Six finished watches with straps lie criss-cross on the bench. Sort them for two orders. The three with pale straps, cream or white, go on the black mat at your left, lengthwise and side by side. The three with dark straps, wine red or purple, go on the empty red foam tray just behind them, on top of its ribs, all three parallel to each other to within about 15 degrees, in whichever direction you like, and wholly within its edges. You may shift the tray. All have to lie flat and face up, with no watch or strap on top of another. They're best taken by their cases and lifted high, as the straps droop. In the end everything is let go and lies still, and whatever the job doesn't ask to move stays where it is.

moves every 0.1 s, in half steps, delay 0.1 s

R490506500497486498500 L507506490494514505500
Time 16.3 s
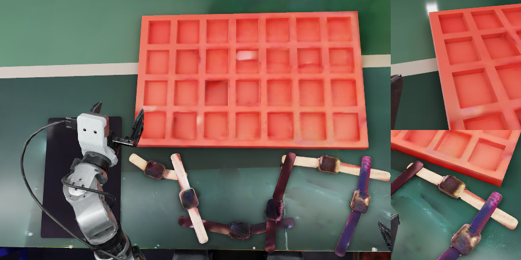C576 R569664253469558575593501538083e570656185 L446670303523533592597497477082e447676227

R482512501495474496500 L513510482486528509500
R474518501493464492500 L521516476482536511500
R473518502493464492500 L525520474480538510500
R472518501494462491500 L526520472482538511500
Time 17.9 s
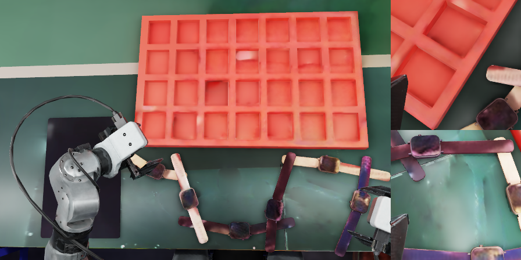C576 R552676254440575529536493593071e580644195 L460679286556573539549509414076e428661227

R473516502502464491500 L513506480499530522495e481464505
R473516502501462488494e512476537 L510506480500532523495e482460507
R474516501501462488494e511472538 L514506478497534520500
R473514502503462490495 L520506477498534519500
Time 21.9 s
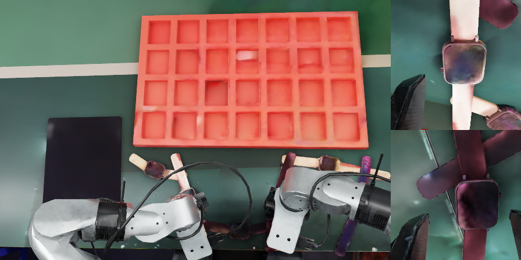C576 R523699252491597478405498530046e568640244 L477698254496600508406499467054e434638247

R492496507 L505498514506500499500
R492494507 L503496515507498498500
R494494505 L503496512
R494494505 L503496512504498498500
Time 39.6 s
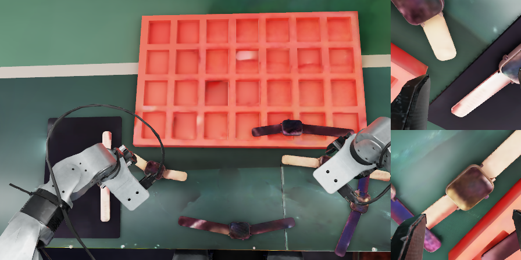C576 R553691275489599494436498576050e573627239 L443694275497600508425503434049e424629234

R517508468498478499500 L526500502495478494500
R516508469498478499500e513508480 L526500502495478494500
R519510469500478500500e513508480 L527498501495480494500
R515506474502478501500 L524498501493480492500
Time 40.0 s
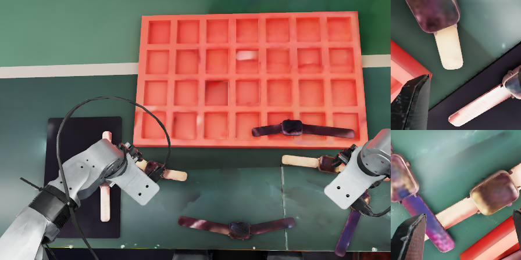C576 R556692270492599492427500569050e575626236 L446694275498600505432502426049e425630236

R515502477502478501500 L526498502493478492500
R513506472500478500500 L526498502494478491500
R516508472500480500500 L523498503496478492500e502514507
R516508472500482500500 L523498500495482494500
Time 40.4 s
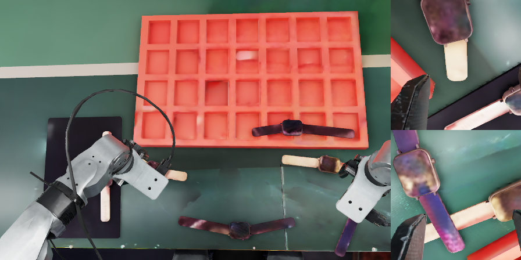C576 R559692266494600492419500558050e577626233 L449695275501600501442501418049e426631238

R515510474499484502500 L525496504498484493500
R511508476499484502500 L524494505498486493500
R510508477499486502500 L520496503498486493500
R509508482500488500500 L519498502496488495500
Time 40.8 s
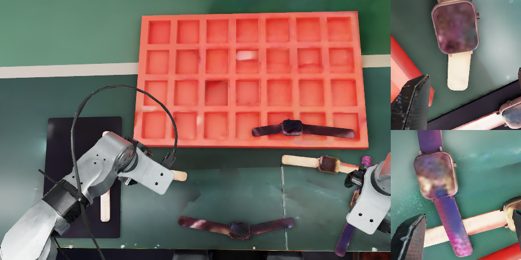C576 R562693263495600492413500550050e578625231 L452695276503600498450500413049e427632239

R508510483500492500500 L514500501498490496500
R505512486499494502500 L514502501498492496500
R505514486499494502500 L513504502499494494500
R504514488 L513504502499494494500
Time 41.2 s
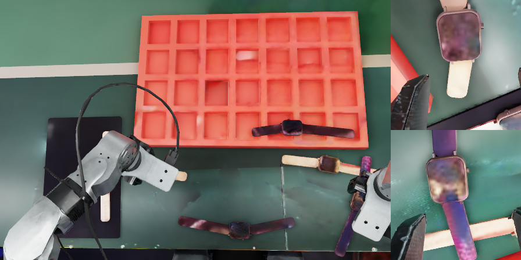C576 R563695260496600492410500543050e578625230 L454696275505600496455499411049e427633240

R504512488499496502500 L513502502499494494500
R504512488499496502500 L510502503501494496500
R504510488499496502500 L510502503501494496500
R504512488500496500500 L510502503500494497500
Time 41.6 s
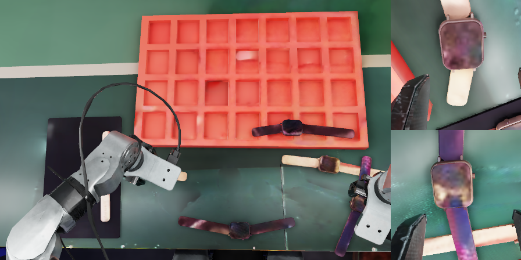C576 R564696259497600493409500540050e578625229 L455697275506600496458499409049e428634241

R504510488 L513502502498494496500
R504512488499496502500 L513502502498494496500
R506512489 L510502503501494496500
R505512486499496502500 L510502503501494496500
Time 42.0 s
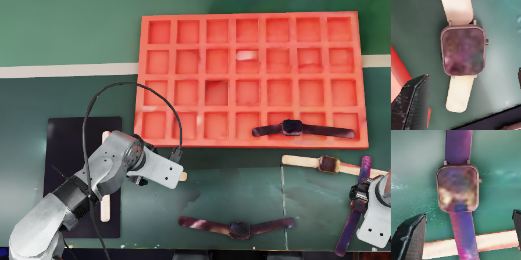C576 R565697258497600493407500538050e579625229 L456698275507600495461498408049e428635241

R505512486499496502500 L510500503501494496500
R504510488 L510500503501494496500
R502508491 L510498503
R500506493 L509498502
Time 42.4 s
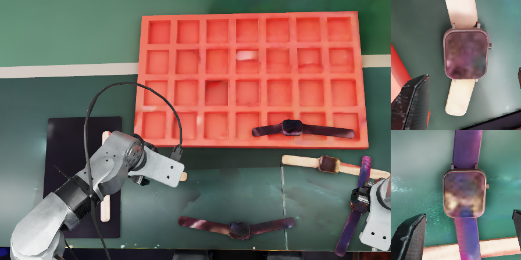C576 R566698257497600493406500535050e579626228 L456699276508600496464499407049e428635242

R500504493 L509496502
R499504492 L507496500
R499504492 L506496502
R501502496 L506498502
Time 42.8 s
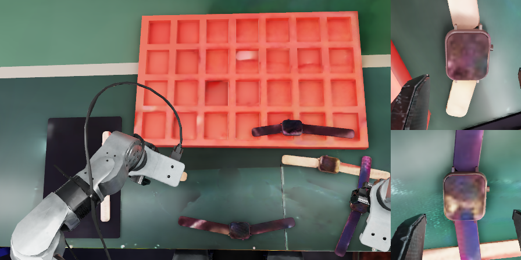C576 R566699256497600493406500535050e579626228 L457699276508600496464499407049e429635242

hold
hold
hold
hold
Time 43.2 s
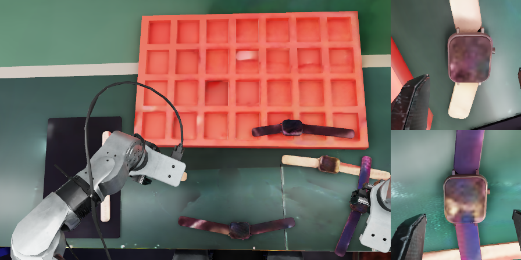C576 R566699256496600492406499535050e579626228 L458698276509600496464500407049e429635242

R500510503501498498500 L497508500500500503500
R500516503 L497516500501502506500
R502522507504496498500 L496520502501502508500
R502520507 L493522502501502508500
R504518508 L490518503501500508500
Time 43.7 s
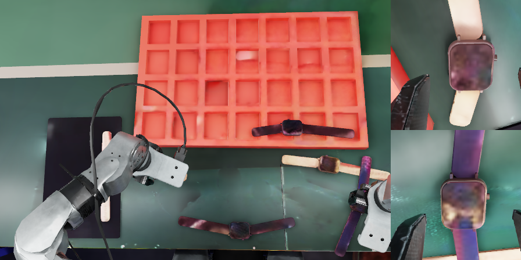C576 R565701256496600493406499534050e579627229 L459701276508600496463499407049e429636243

R504516505 L490516503501500506500
R504516505 L492516501
R503516502 L492516501
R503514502 L494514501
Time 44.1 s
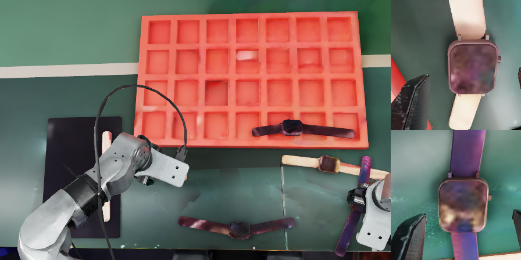C576 R565704257496600494406499534050e579629230 L458703276506600496464498407049e430637243

R504514501 L494514501
R504514501 L494514501
R504514501 L493514500
R506514499 L494512501
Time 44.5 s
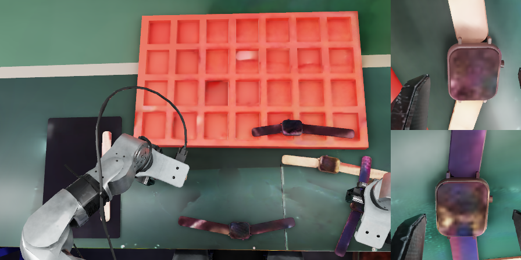C576 R566706258496600494406498534050e578630231 L458705276506600496464499407049e430639243

R504514501 L494514501
R504514501 L494514501
R504514501 L493514500
R506514499 L493512500
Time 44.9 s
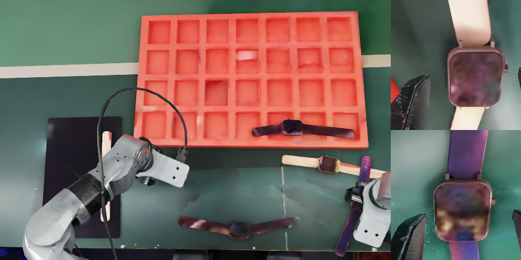C576 R566708258496600494406498534050e578631231 L458707276506600496464499407049e431640244

R503512500 L494512501
R504510498 L494508501
R504506498 L496506499
R504504498 L496504499
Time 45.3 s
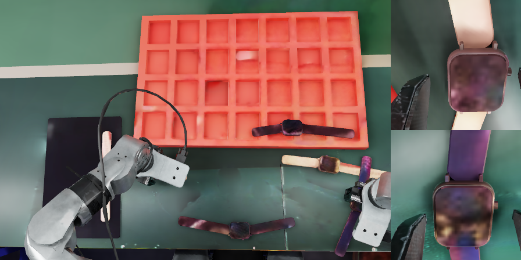C576 R566709258496600494406498534050e578632232 L457708276506600496464499407049e431640244

R501502498 L494504498
R501502498 L494502498
L494502498
L494502501
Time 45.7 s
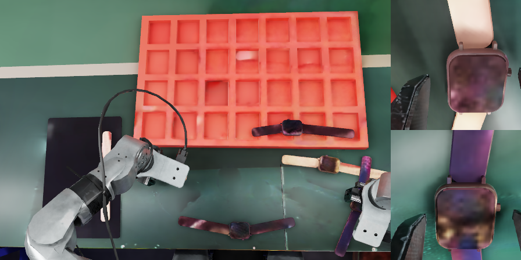C576 R566710258497600494406499534050e578632232 L457709276506600496464498407049e431640244

L496500502
L497500500
hold
hold
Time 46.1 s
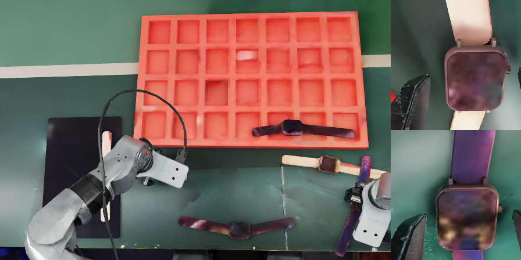C576 R566710258497600494406499534050e578632232 L457709276505600496464498407049e431640244

hold
R500500500501498498460 L500500500502500501460
R500500500501498498460 L500500500502500501460
R500500500501500498463 L500500500500500500463
R501500498500500500466 L502500501500500500466
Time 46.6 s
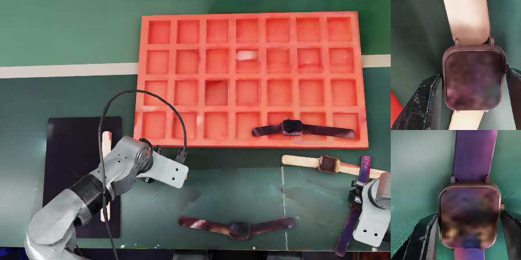C576 R566710258497600494406500533035e578632232 L456709276504600497464498407035e431640244

R500500500500500500466 L502500501500500500466
R501500498500500500466 L503500500500500500466
R501488498 L502488501
R500476500 L500478500
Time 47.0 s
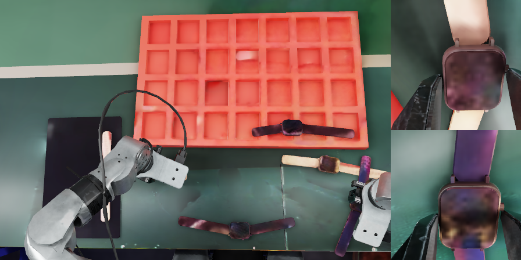C576 R567710258498600494406500533035e578632232 L456709276504600497464499407035e431640244

R500468500 L501470498
R493466500502500501490 L503468500
R492466501 L502468501498496496490
R490464503 L499468502498490496490
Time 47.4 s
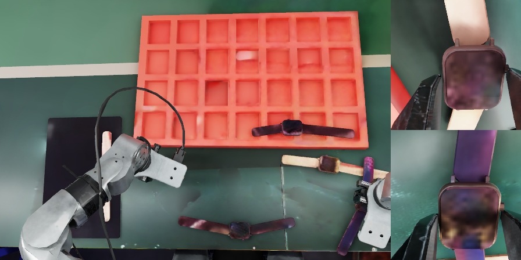C576 R568705258500600495406501534035e578629230 L456705277503600497463498407035e430638243

R490464503 L496468499498488496490
R492464501 L497468500500488497490
R492464501 L493476500500484497490
R490464503502500501490 L492482501500480497490
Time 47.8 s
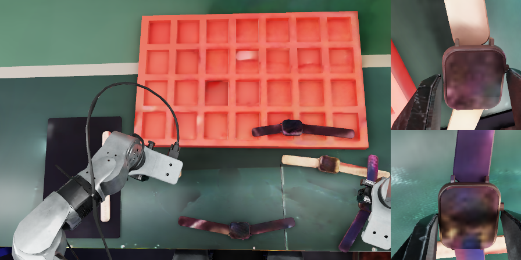C576 R568699258500600495406502534035e579626228 L454700277504600496469498405035e429635242

R490464503 L489484502500478497490
R490466503 L489484502500478497490
R491466506502502504490 L489486502500478497490
R490464507 L487490500500476497490
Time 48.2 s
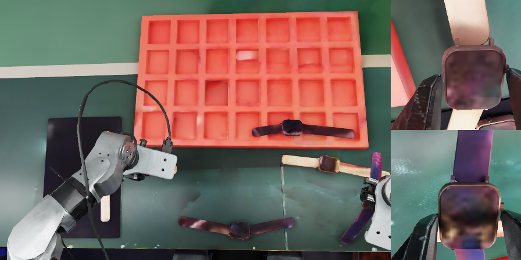C576 R568693259501600496406502534035e579623227 L452698276505600497482498402035e428634240

R487464510502504504490 L486490502500476497490
R487466510 L486492502500478497490
R486468515502506504490 L486494502500478497490
R485468519503510502490 L486496502501478498490
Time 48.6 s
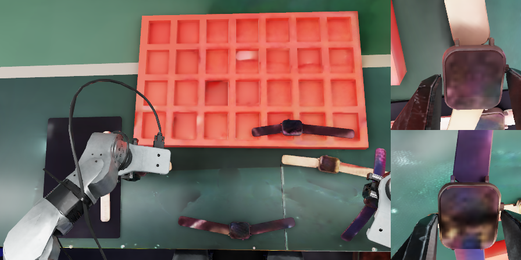C576 R567688260501600497407502536035e579621226 L449696276506600496494497400035e427634239

R485468523503512502490 L484496501500476500490
R485470523505512504490 L486498502500476500490
R483476525504514505490 L484498501500476497490
R483480529504516505490 L484498501500476497490
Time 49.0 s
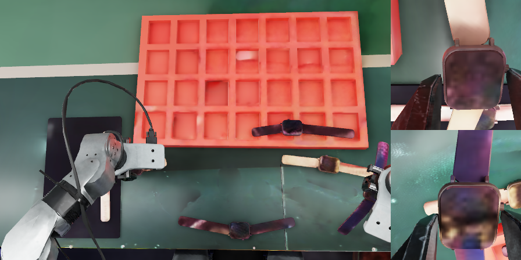C576 R565683263501600498409501542035e578620227 L447696276506600497506497400035e426633238

R482480534504516505490 L482498501500476497490
R480480533504516505490 L486498502500476500490
R479484534504518505490 L484498501500476500490
R479488537504518505490 L484500501500476500490
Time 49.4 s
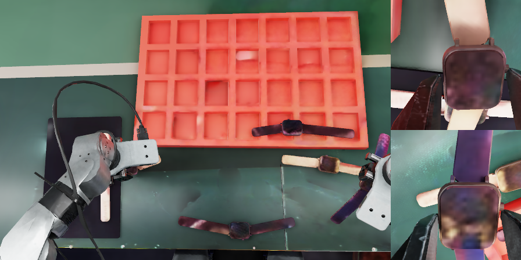C576 R563681267500600499413500550035e578621229 L444696276506600498520496402035e426633238

R479490537505518504490 L483500499500476497490
R481488538506518505490 L482500501501476498490
R479490537506518505490 L482498501501476498490
R478490539505520506490 L484498501501476498490
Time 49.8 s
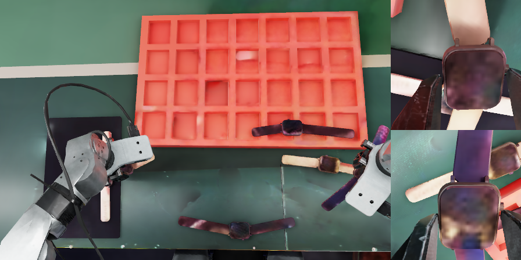C576 R560680273499600500420499559035e576622233 L441696276506600498534496406035e425633237

R478492539505520506490 L482498501498476499490
R480492540505520506490 L482498501498476499490
R480492540506518505490 L482498501500476500490
R478490539506520505490 L486500499501478498490
